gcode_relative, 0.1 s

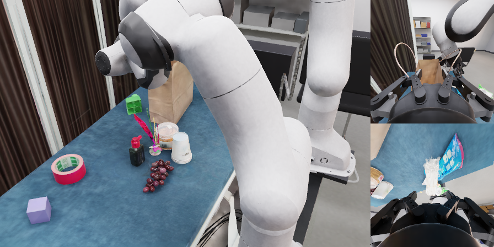R 363 -351 148, -51 27 -82, -46 -89 0, 85. L 556 -228 285, -2 -97 -25, -100 2 1, 58. Camera -86 735 764, 42 -71 -57, -87 -49 -2

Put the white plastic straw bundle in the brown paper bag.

T2 G91 G1 X0.1 Y9.2 Z6.0 A0.5 B-0.1 C0.0 S58.1
